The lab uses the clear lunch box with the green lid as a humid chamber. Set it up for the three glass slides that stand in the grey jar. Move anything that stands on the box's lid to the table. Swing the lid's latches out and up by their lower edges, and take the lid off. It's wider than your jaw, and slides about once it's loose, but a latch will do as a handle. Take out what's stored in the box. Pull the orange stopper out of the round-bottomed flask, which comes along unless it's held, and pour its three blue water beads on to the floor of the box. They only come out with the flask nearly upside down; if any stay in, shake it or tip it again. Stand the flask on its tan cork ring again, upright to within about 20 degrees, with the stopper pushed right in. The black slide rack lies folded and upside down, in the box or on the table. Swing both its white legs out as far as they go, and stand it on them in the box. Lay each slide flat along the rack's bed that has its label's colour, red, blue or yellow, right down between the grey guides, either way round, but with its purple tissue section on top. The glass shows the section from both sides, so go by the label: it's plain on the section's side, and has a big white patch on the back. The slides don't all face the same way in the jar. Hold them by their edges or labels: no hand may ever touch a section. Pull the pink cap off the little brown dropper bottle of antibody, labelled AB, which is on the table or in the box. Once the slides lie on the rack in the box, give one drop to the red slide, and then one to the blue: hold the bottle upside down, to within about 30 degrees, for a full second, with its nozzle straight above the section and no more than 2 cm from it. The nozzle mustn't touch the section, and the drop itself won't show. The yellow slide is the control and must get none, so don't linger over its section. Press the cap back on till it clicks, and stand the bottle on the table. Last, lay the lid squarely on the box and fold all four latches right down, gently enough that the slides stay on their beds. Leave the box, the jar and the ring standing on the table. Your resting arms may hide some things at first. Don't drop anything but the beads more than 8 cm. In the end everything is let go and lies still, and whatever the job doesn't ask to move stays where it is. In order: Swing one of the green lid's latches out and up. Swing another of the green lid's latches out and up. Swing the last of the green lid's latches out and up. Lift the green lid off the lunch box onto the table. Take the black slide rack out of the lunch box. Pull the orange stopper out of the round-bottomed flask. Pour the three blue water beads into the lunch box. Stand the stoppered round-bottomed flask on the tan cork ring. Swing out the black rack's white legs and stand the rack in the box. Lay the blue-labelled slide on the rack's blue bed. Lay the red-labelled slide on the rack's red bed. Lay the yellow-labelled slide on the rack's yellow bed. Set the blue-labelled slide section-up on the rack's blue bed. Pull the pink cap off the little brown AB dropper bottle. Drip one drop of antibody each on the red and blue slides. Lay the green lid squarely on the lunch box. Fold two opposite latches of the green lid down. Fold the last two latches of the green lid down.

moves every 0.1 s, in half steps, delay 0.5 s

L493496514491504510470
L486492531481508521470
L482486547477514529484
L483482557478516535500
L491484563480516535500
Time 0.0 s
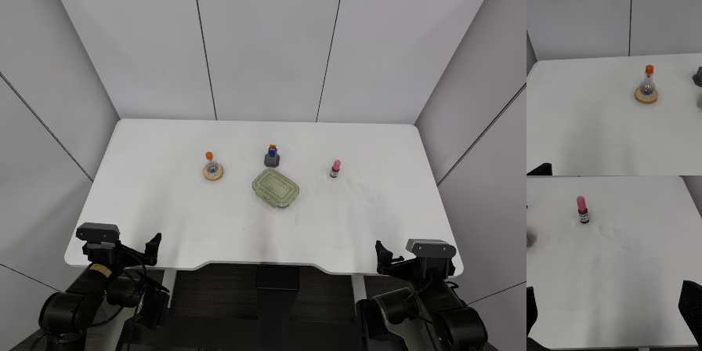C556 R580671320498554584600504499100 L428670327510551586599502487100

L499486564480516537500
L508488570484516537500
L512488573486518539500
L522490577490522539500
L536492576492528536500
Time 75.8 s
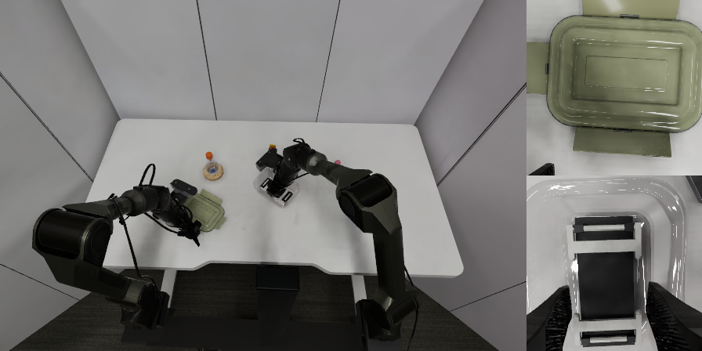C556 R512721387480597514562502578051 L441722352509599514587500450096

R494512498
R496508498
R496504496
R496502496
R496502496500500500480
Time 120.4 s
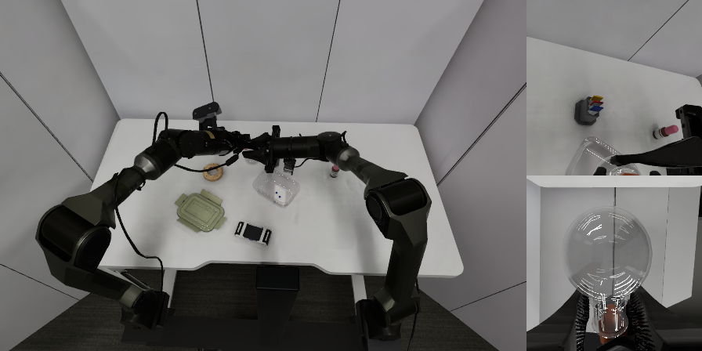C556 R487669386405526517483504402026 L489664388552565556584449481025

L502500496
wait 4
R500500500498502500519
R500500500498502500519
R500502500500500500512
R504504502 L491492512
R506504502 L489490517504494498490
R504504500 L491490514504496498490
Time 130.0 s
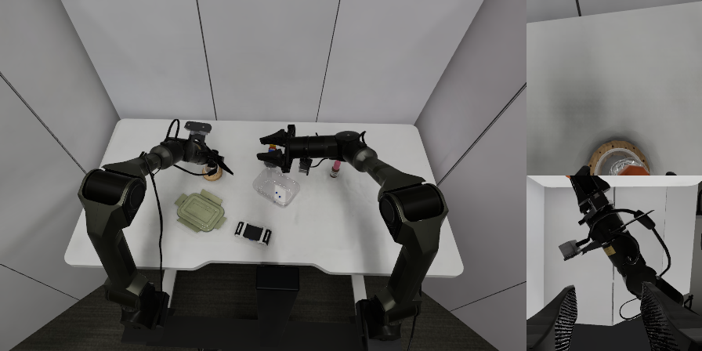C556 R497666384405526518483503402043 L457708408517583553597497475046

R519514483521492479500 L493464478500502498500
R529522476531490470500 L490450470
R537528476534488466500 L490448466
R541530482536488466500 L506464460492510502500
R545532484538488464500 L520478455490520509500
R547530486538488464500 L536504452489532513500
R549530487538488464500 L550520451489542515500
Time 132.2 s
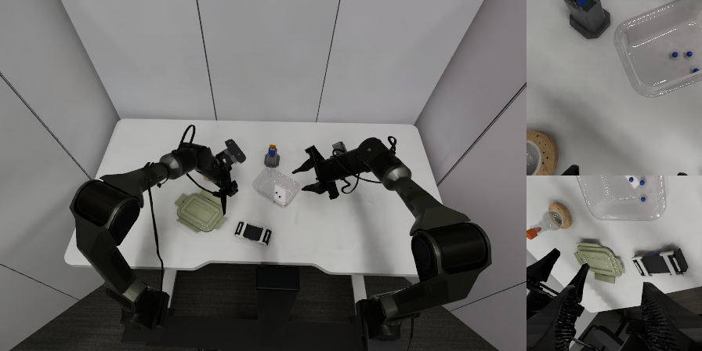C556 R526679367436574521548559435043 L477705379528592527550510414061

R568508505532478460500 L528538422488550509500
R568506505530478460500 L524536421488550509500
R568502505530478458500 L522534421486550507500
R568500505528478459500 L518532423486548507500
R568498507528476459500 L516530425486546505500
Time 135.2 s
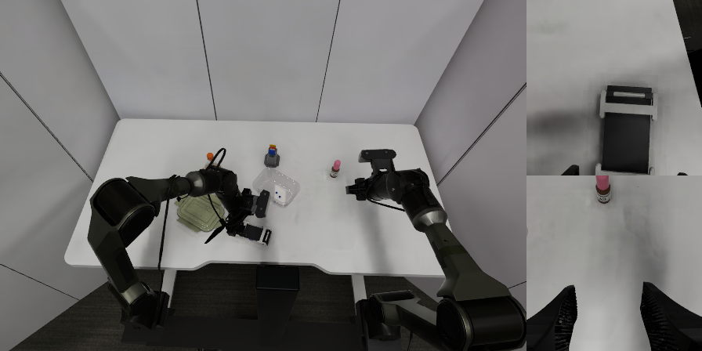C556 R568679362494587549600502508043 L489716349526596494473501404061

L508534498
L510538497
L512534503
L512528505504498500500
L510524505
L508520504
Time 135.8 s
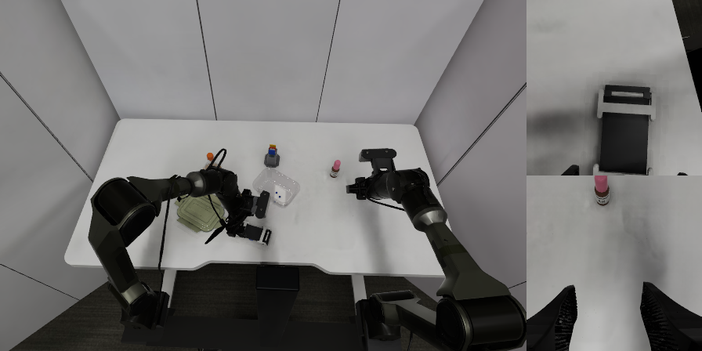C556 R568679362494587549600502507043 L489718348525596492473500404061

L506512506
L506512506
L506512506
L508514504
L508516504
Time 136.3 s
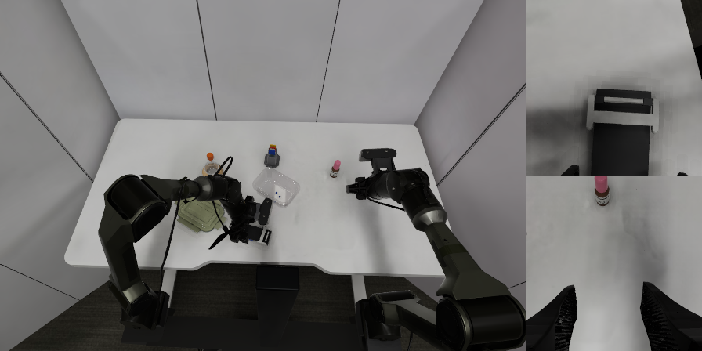C556 R568679362494587549600502507043 L490724347524597492473499404061

L506510504
L504504506
L504500506
L504500506
L504500506502500498470
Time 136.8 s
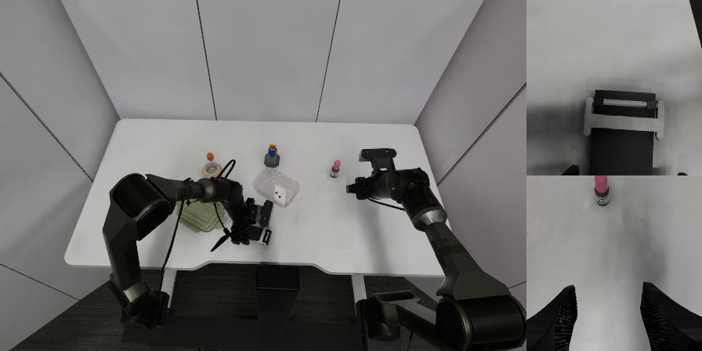C556 R568679362494587549600502507043 L491727347524597492474499404061

L504500506502500498470
L502500506502500498483
L502500504502500498488
L502500504502500500488
L500500504502498500488
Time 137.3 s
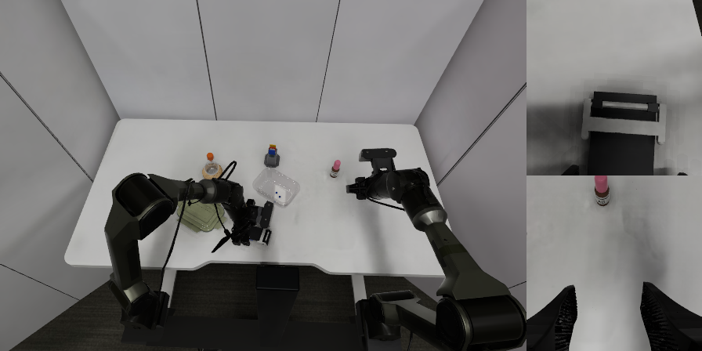C556 R568679362494587549600502507043 L491728347524597492474499404055

L500500504
hold
hold
hold
L500470502500500500490
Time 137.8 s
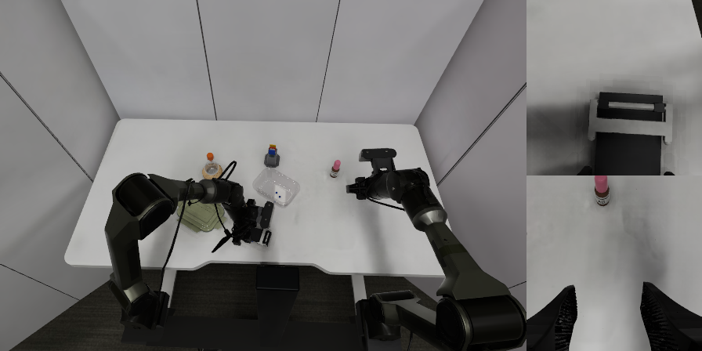C556 R568679362494587549600502507043 L492728347525597493473499404043

L502442502500498498490
L508428502494484494490
L514424501488472493490
L516440499482464491490
L518452499479458489490
L522458499477456487490
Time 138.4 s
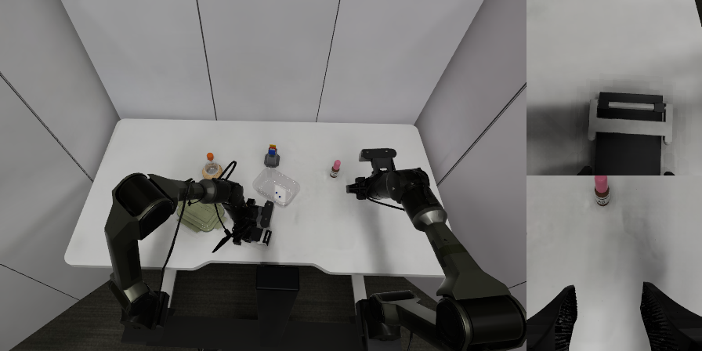C556 R568679362494587549600502507043 L492727348525597494475500403043

L522460503477456485490
L524458505477458485490
L524456505477458483490
L524454505475458483490
L524454505475458483490
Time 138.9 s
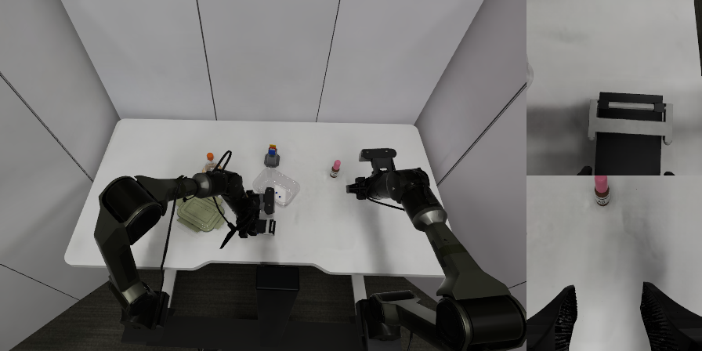C556 R568679362494587549600502507043 L496717349532595493494495400043

L524452507475458483490
L524450507475460483490
R484504495495506512519 L524448507473460483490
R468508492491512526519 L526448507473462481490
R453508488486516539509 L524446509473462481490
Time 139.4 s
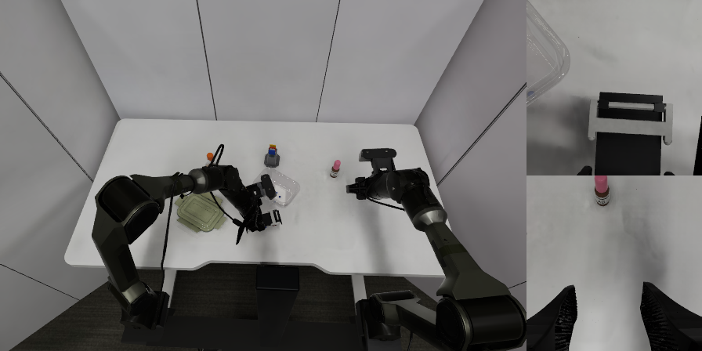C556 R568679362494587549600502507043 L501713351542590492524481405043

R445508485482520545500 L525444511473462481490
R443504485480522547500 L525442511471464479490
R443500485480522547500 L525442511471464479490
R443496487480522547500 L523440511471466479490
R441492487480520547500 L523438511471466479490
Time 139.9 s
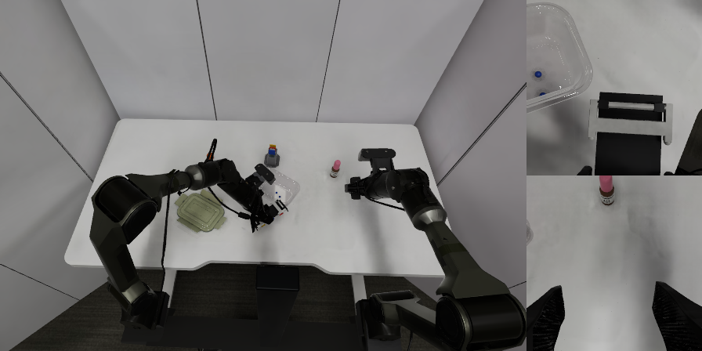C556 R566680362490587548600508505061 L506707353553585493547464420043

R441488489480520547500 L521436513471466477490
R441484491480520547500 L521434513471466477490
R444478495480518549500 L521432513471468475490
R444474495480518549500 L521430515469468476490
R444470497480518549500 L519430515469470476490
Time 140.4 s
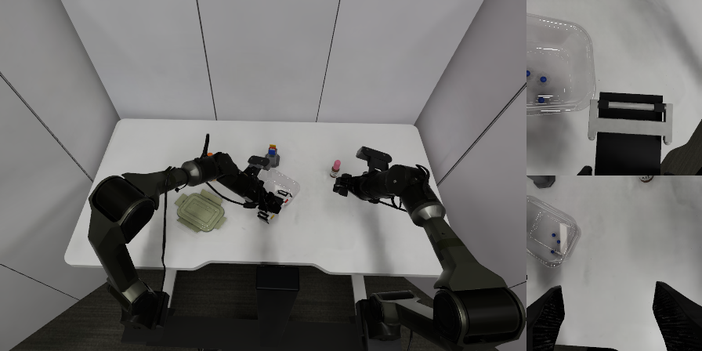C556 R555680360470586542592537490061 L510700357563578494562446443043

R446466499480518549500 L519428515469472476490
R448462501480516549500 L517426515469472474490
R450458503480516549500 L515424515469472474490
R452454504480514549500 L513422515469474472490
R454450504480514549500 L513422517469474472490
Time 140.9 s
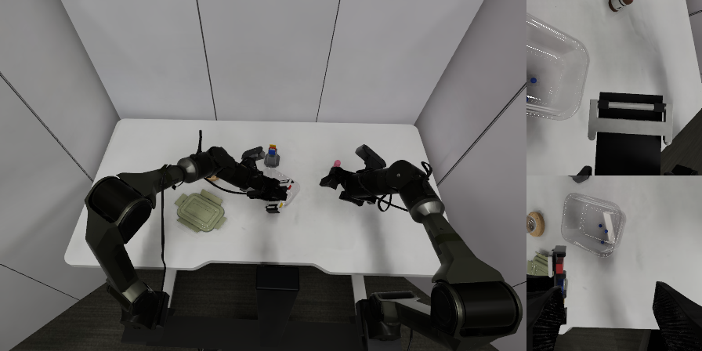C556 R544676360450578538574561473061 L514691361573569498566430472044

R458446506481514551500 L511420517468476470490
R460444508481512551500 L511418517468476470490
R465440512483512551500 L509416516468478470490
R467436512483512551500 L507414516468480470490
R473432513485512553500 L505414516468480468490
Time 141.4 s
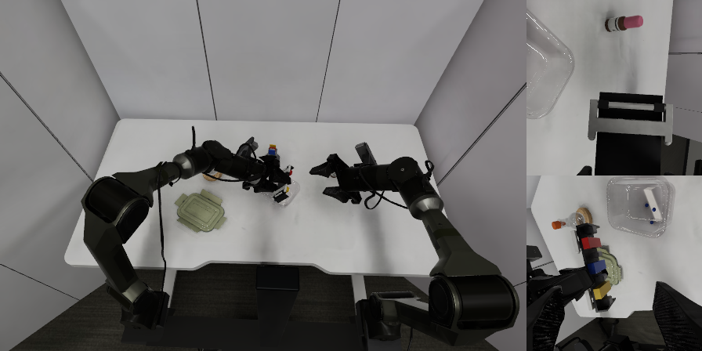C556 R535669362432563538549577458061 L517682367581558503558419504044

R477430515485510553500 L505412516468482468490
R483432517487508551500 L503412516470482465490
R487434517486508547500 L501410516470484465490
R490452509490504533500 L499420510476488471490
R494470500495502520500 L500432504485494477490
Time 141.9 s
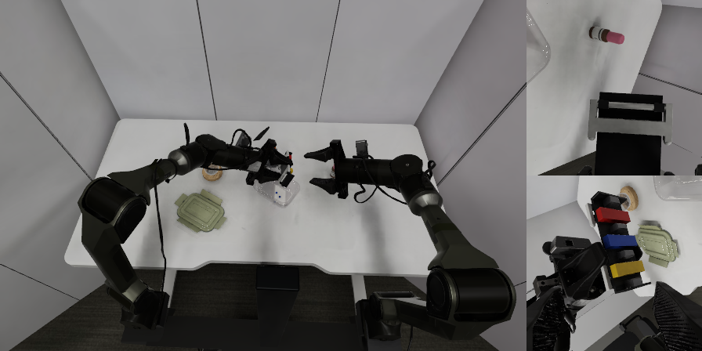C556 R528658365419543540518583446061 L519672373588546509541415534044

R496484496497498512500 L500442498491498480490
R496490494498498508500 L500446496493500482490
R496492492498498506500 L500446494493500482490
R496492492498498506500 L500448494495502484490
R498494494498498504500 L500452492499504486490
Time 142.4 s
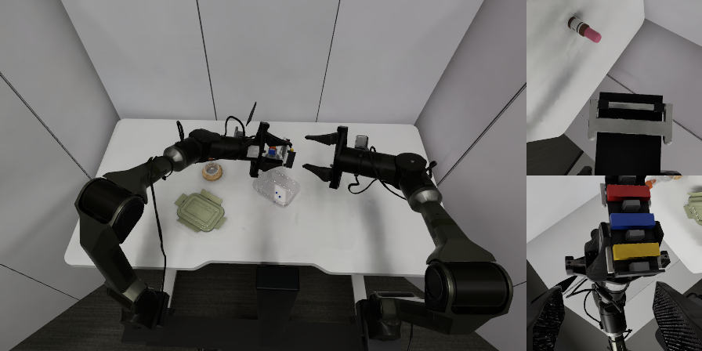C556 R525648369414524544492580440061 L519662379593534516520420557044

R498496494 L501458488501506490490
R500498496 L501462488503506490490
L501462488503506490490
L499462488504506492490
L501468488504506494490
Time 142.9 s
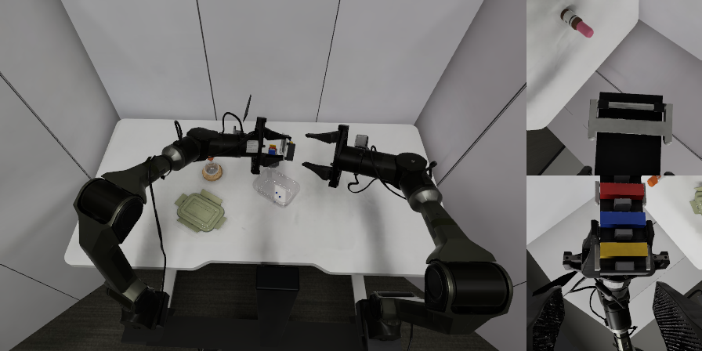C556 R525647369413522544489579440061 L519658381594530518512423563044

L500480492504504496490
L500494496
hold
hold
hold
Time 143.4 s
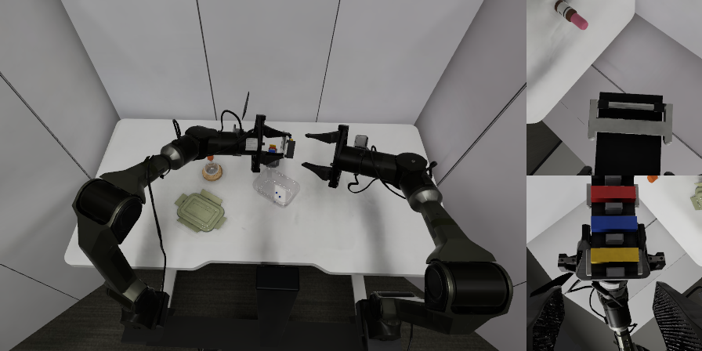C556 R525646369412521543489579439061 L519655380595527517511423563044

R486506509500500502500
R477510515
R475512519500500502500
R475514521
R477512521
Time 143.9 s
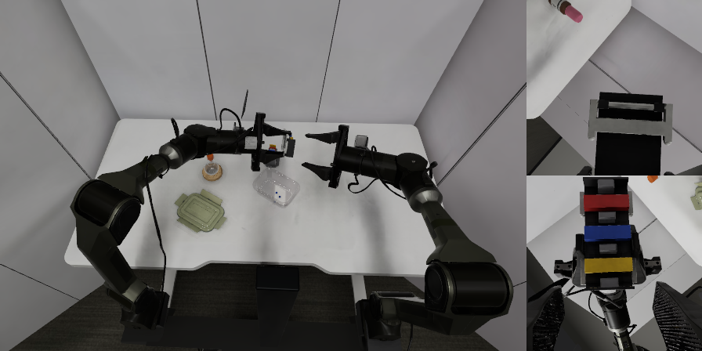C556 R525646368413521544489579439061 L519653379595525516510422562044

R479510521
R483506519502502500500
R485502517
R483502517
R483502517
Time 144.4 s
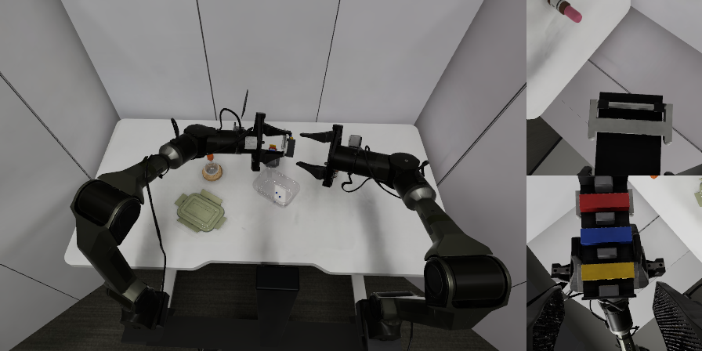C556 R521647370412520543487578438061 L519653379595525516510422561044

R485502517
R491502512
R495500510
R497500510
R496500508
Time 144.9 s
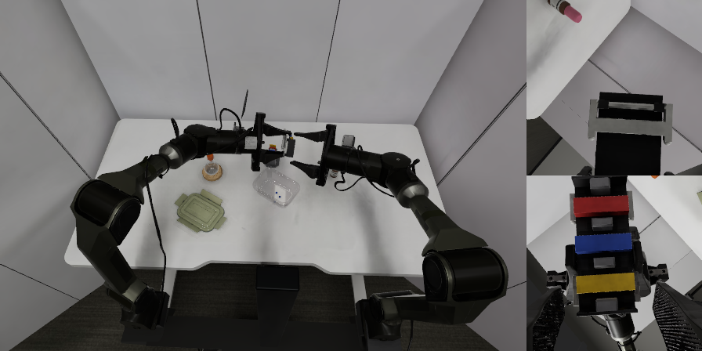C556 R518649372412519543487577438061 L519653379595525516510422561044

R496500508504500498469
R496500508502500498469
R498500504502500500482
R498500502502500500488
R500500502500500500488
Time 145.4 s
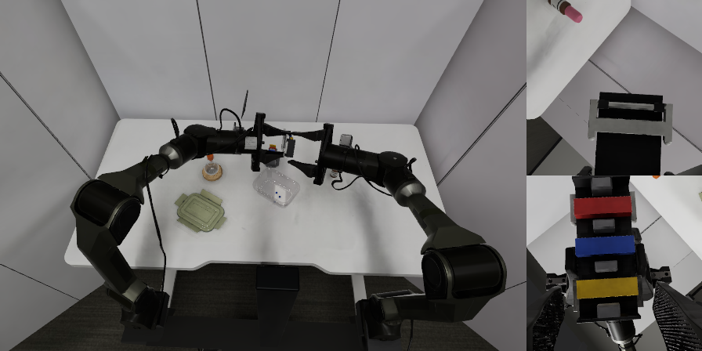C556 R517649373412519543486577438061 L519653379595525516510422561044

R500500502500500500488
hold
hold
hold
hold
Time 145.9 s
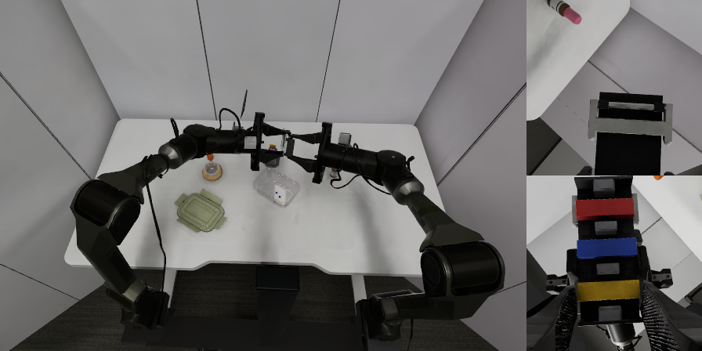C556 R517649374412519543487578439043 L518653380595525516510422561044

L500500500498500500524
L500500500498500500524
L500500500500500500516
hold
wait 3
L497492490502506496500
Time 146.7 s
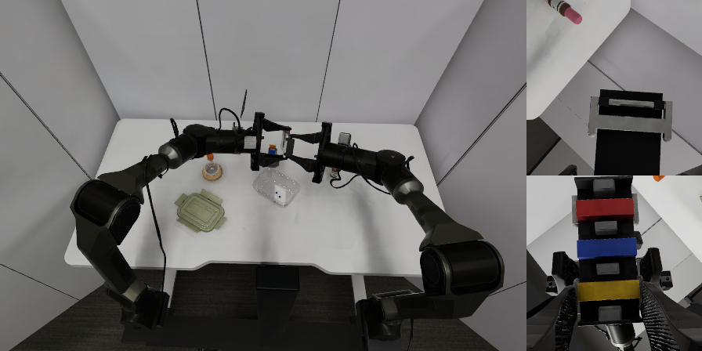C556 R517649374412520543487578439043 L518653380595525516510422562065

L493486480500510494500
L491482474499514490500
L489480473499516490500
L491486482500510492500
L495492490500506496500
L498496496
hold
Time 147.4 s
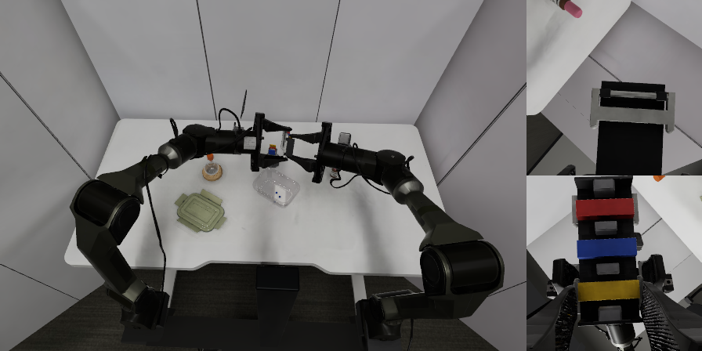C556 R517649374412520544487578439043 L518652378596523513511422561066

L498498498500500498479
L498498498500500498479
L498498498500500500489
L500500498500500500492
L500500498498500500492
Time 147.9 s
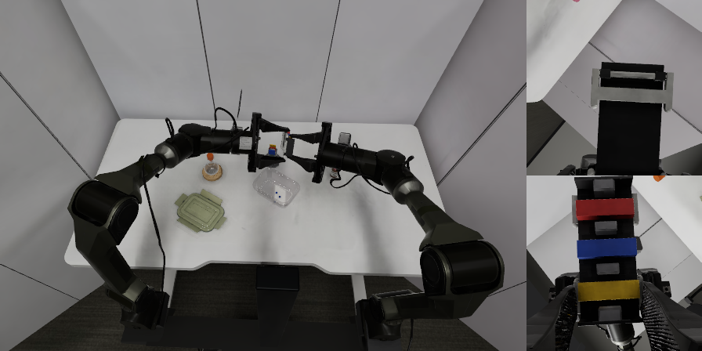C556 R517649374412520544487578439043 L517650376598520508511421561066

L500500498500500500492
R498500498500506496490 L494500500500490508490
R496498498498512492490 L488500501501478514490
R498500500497518488490 L486500505501470522490
R500504504495522484490 L486504509501466524490
R500506506495524484490 L485506511501464526490
R500506504497524484490 L485506511501462526490
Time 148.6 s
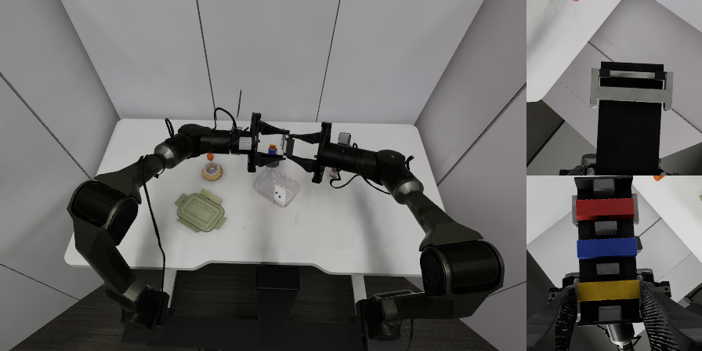C556 R516649374412519543487578439043 L517649375598520509510421561054

R500504504497522484490 L483504511503462526490
R500502506497522484490 L483502511503462524490
R500502506499522484490 L482502509503462524490
R500502508501522484490 L484500509505462524490
R500498508503522484490 L487494511507462522490
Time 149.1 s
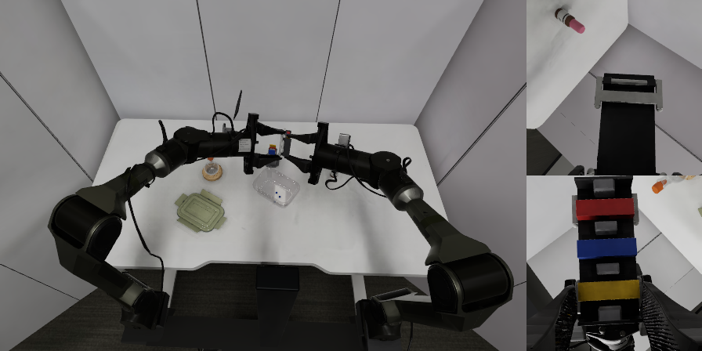C556 R515648373419526552487578439043 L514649375591533527510421561054

R502494508505522484490 L487490511509464522490
R504490508505516488490 L493488510509476514490
R507490510508510494490 L497488510506486506490
R506492508508504496490 L502488508506496500490
R506492508508504498490 L504488508506498498490
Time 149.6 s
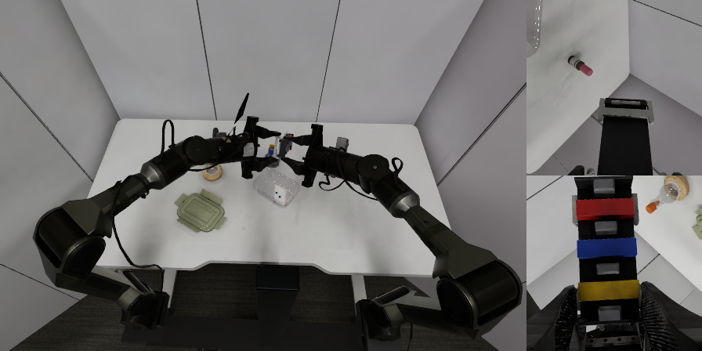C556 R513649372428536560486576437043 L510650375574548547510423563054

R506492508508504498490 L504488508
R506490508508504498490 L502488508
R506492508506504498490 L502490508
R506494506 L502492506
R504496504 L504494504
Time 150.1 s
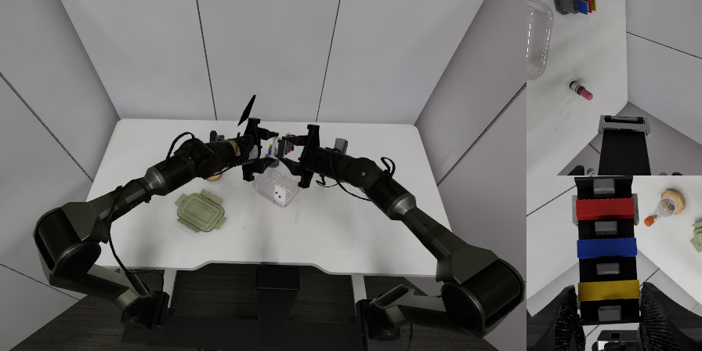C556 R513650372434541564486577437043 L508651376563553556509423563054

R502498504 L504496502
hold
L502498502498500498514
L502500502498500498513
L500500500500500500509
